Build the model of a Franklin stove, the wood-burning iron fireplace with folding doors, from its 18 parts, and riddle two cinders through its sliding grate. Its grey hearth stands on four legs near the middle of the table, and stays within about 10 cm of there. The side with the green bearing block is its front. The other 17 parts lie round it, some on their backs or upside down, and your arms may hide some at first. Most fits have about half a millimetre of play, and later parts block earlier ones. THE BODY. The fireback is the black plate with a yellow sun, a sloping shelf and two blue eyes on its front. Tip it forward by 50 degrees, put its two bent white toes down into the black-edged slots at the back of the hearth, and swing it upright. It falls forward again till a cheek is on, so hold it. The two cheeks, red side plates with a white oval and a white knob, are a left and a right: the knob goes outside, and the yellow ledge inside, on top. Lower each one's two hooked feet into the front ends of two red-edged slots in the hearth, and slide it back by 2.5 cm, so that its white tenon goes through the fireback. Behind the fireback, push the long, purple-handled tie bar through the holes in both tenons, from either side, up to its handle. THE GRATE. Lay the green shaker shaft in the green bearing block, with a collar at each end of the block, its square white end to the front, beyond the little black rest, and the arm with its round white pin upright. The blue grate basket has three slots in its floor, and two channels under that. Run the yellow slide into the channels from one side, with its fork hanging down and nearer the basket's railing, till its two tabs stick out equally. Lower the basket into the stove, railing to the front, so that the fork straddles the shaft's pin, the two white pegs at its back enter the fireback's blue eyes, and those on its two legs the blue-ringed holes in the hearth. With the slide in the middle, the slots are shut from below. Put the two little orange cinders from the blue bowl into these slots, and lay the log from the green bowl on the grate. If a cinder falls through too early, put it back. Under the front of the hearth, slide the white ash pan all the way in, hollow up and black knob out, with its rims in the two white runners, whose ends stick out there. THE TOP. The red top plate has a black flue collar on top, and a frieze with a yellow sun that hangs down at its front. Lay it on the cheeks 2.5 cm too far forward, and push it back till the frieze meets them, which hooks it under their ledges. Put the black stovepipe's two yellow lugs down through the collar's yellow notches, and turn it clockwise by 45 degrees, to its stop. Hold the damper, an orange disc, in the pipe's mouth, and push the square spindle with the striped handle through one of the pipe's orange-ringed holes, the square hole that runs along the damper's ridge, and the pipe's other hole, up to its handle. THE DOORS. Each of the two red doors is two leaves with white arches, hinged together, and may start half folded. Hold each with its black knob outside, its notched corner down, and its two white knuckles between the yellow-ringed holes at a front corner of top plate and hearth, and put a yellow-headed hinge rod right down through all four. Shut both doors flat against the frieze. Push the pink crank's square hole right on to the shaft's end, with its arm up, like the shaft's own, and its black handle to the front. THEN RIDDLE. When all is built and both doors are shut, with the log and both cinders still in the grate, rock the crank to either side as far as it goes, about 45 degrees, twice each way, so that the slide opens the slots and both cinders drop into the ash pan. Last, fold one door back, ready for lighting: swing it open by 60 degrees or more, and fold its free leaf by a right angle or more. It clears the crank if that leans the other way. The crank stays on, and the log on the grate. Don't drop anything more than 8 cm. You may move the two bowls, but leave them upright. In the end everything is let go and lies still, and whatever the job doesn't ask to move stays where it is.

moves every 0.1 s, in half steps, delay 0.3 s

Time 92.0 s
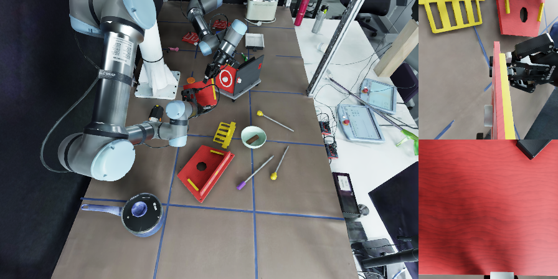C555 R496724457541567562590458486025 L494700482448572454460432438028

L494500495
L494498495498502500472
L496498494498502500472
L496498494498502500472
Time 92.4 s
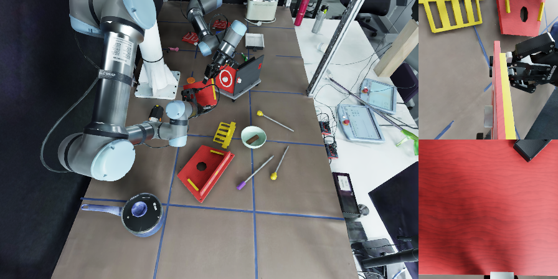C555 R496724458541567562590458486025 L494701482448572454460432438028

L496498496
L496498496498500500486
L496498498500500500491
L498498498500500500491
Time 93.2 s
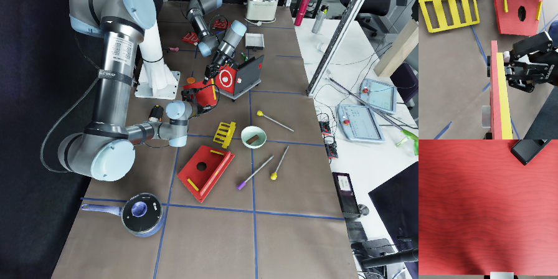C555 R496724457541567562590458486025 L493701481447572454460431439009

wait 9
R500500500500500500516
R500500500500500500516
R500500500500500500516
R500500500500500500516
R500500500500500500514
hold
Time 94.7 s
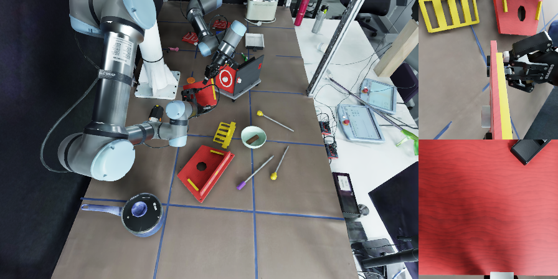C555 R496724457541567561590458486025 L493701481447572454460431440009

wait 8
R496492494
R491484487
R486476479
R486474477
R484472473
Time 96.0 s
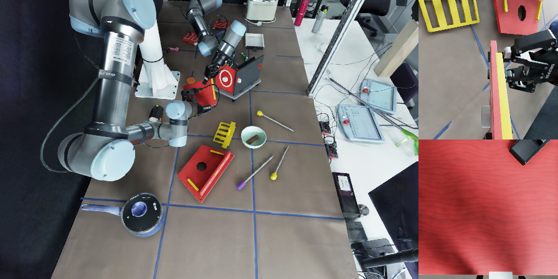C555 R496724457541567562590458486041 L493701481447572454460431439009

R482470471
R481468469
R481468469
R485470467491496493500
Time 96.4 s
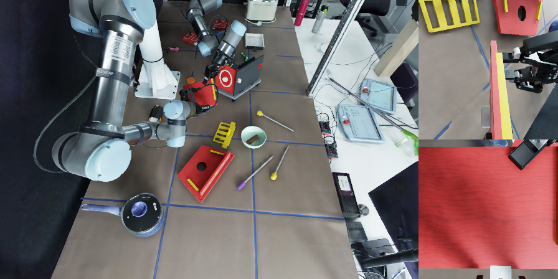C555 R494721455541567562590459486041 L493701481447572454460431439009

R489474465481490488500
R497480460472484482500
R502488456466480479500
R508494453464478479500 L500490500498500496491
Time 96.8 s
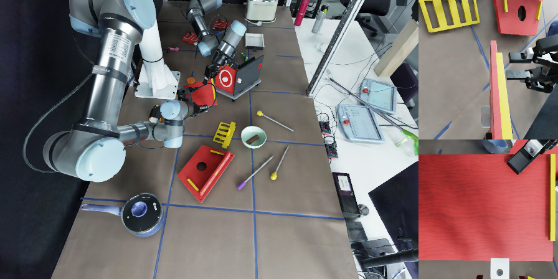C555 R492717451541568561590458487041 L493701481447572454460431439009

R514496451462478479500 L502482500497502490491
R518500450462478479500 L504470502495504482491
R518502450462478481500 L504462504496508474491
R520502450462478481500 L507458507495514468491
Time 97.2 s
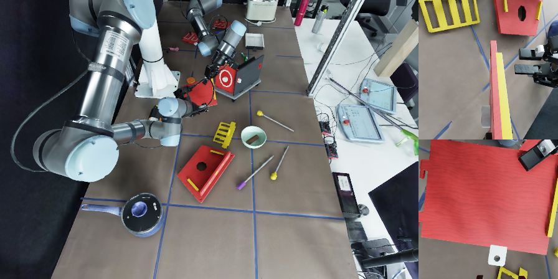C555 R492715447542571556587451497041 L493701481447572454460431439009

R520504450462476483500 L507456509497518464491
R522504452462476483500 L507456513499524462491
R522504452465476485500 L507456515501528462491
R522506452465476485500 L509458517501530462491
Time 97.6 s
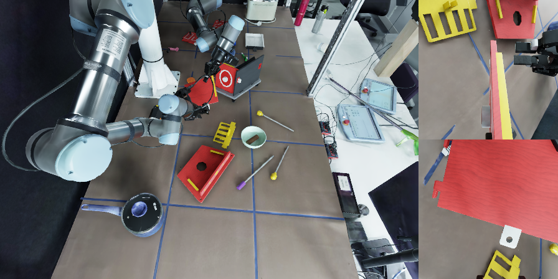C555 R494716441543576548581444516041 L494696481453575454451435442009

R522506452465476487500 L509456517501532462491
R522506452465476487500 L511452517501532464491
R522506452465476489500 L511454517501532466491
R522506452465476489500 L514454519499532468491
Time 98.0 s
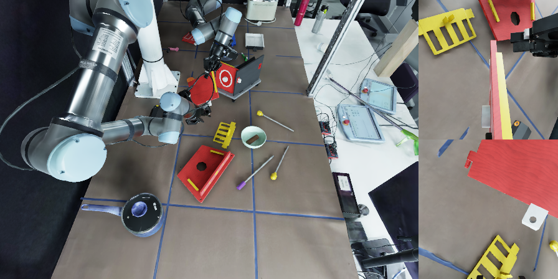C555 R497716435544580541575442532041 L496692483461582458436444448009

R522506452467476491500 L514456519498530470491
R522506452467476491500 L514456521498528472491
R524506454467476491500 L516456523496526474491
R524506454469476493500 L518456523496522478491
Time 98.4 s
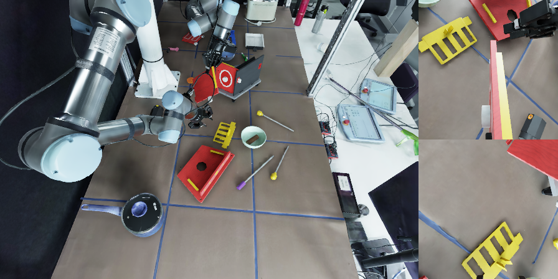C555 R499717430545583533568444548041 L497687486469588463422454457009

R524506456469476493500 L520456524494520480491
R524506456469476494500 L520456524493518483491
R524506456469476494500 L520458524493516483491
R524506456470476496500 L520462528493512485491
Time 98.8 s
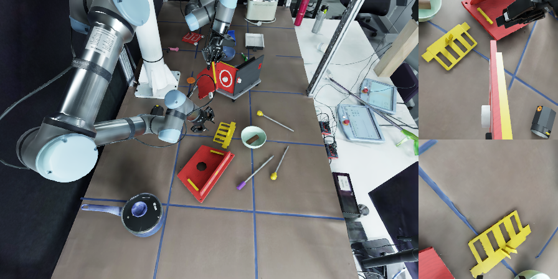C555 R502718424545586526560450562041 L499682488474590465414462467009

R522506456470476496500 L520464528493510487491
R519504466478482498500 L516472523493506491491
R517504468480484498500 L516474523493506493491
R516504471480484500500 L514476521495504492491
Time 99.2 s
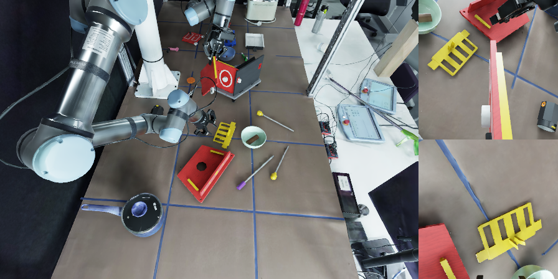C555 R505719419544587520552457574041 L502677491478591464409468474009

R516504471482486499500 L514478519495504492491
R516504471482486499500 L512478519496504494491
R516504473482486499500 L514480519496502494491
R514504473482488499500 L512480519496502494491
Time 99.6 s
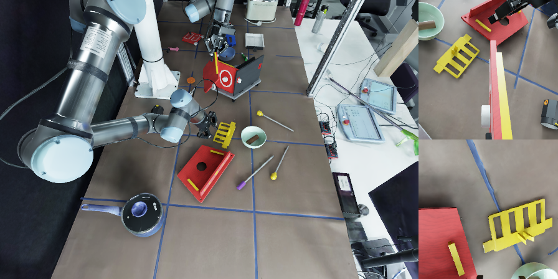C555 R506719415544589515547463580041 L503674494480591463407470477009

R512506475484488501500 L511482517496502494491
R512506477486490501500 L509484515496500496491
R510504479486490501500 L509484513496500496491
R510504479488492501500 L509486513
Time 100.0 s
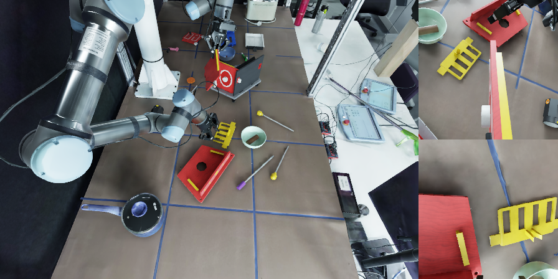C555 R508720412543590511541470586041 L505671496482590461406472479009

R508504481488492501500 L507486511496500496491
R509504483490494501500 L507488511
R507504483490494501500 L505488510
R507502487492496501500 L505490510
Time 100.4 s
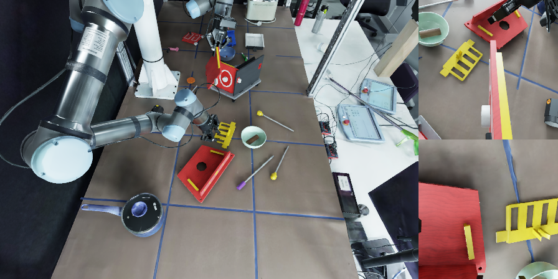C555 R509720410542590507537475589041 L506670498483590460406473479009

R505502488492496501500 L505492508
R505502490494496500500 L505492508
R505502490494496500500 L505494508498500498491
R507502489494496500500 L503494508
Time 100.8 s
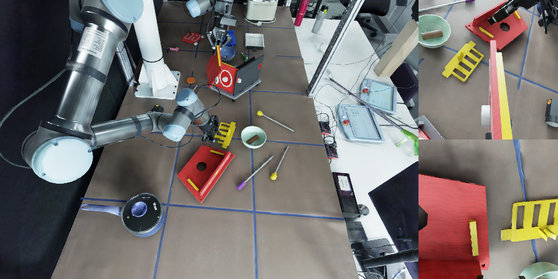C555 R510721408542591505535479591041 L507668499484590459406474479009

R505502490494496500500 L503494508
R505502490494496502500 L502492506
R505502490494496502500 L504492506
R505502490494496502500 L504492506498500498491
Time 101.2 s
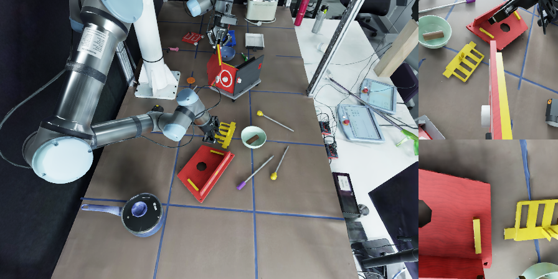C555 R511721407542591503533481592041 L507668499484589458406474480009

R505502490494496500500 L504494506
R505502490494496500500 L502494506
R505502490494496500500 L502494506
R505502490 L502494506
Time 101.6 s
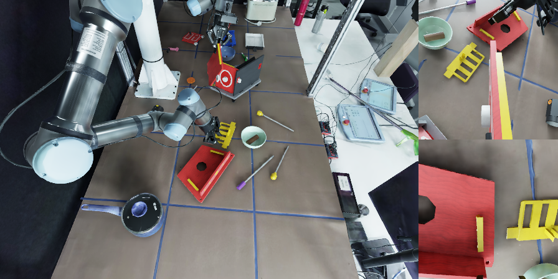C555 R511721406541591502532484593041 L508667500485589458406474480009

R505502492 L502494506
R503502494 L502496504
R502502496 L500496504
R502502496
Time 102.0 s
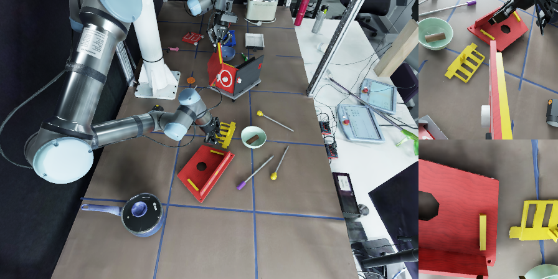C555 R512721405541591501530486594041 L508667501485589457405475480009

R502502496
R502502496
hold
R505502488490494503500 L505492508496500498491
R510504479482488503500 L511486515494498497491
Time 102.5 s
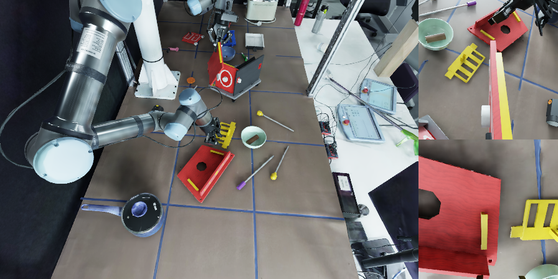C555 R512721405541591501530486594041 L508666501485589457405475480009

R515504469474484506500 L514478521494498495491
R519504462471480508500 L518474527492496495491
R521504460469478509500 L518472529492496495491
R521504460467476511500 L521470530492496495491
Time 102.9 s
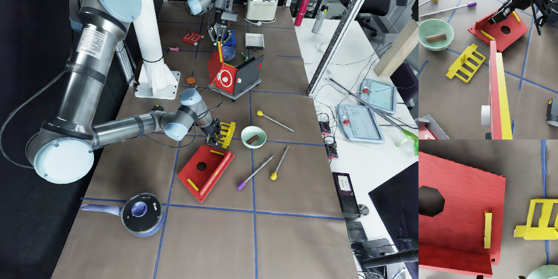C555 R512722403540592498528490595041 L509665502486589456405475480009

R521504458465474513500 L521470532492496495491
R523506458465474513500 L521470532492496495491
R522506456465474515500 L521470532494496495491
R522506456465474515500 L521470532494494495491
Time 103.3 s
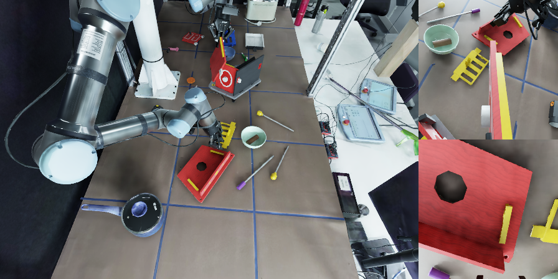C555 R515722398537592489520503598041 L511662505488588453405476479009

R520506454465474517500 L519470533494494495491
R520506454465474519500 L519470535494494495491
R520506454467474519500 L521470534494494497491
R520506456470476521500 L521472534494494497491
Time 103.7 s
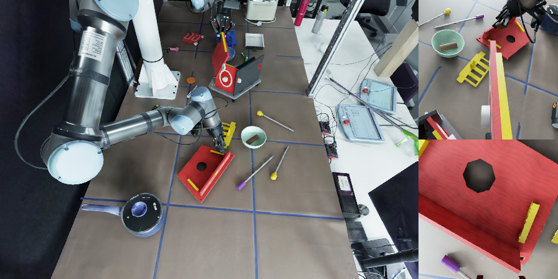C555 R518723393533592480508519598041 L513658510491586450405478478009

R520504456472476520500 L521472534494494497491
R520504456474478520500 L521472534494494497491
R517504460477480518500 L519474535494494497491
R515504465481484516500 L519474535494494495491
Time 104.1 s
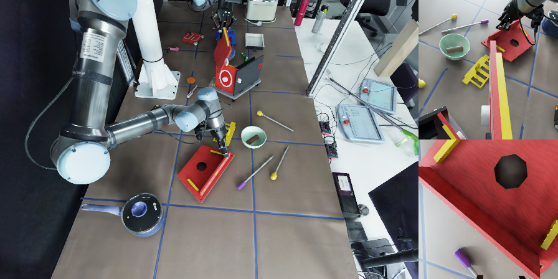C555 R520724388528591470496532595041 L516655514494585448405479476009

R510502475489488511500 L519474537494494495491
R507502485493492507500 L521474536494494495491
R503500492496496504500 L521476538494494497491
L521476538494494497491
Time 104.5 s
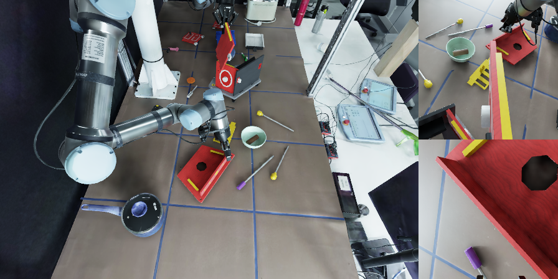C555 R522725383524590463485541590041 L518652518497584446405480475009

L521476538496494496491
L521476536496494496491
L521476536496494496491
L521476536496494496491
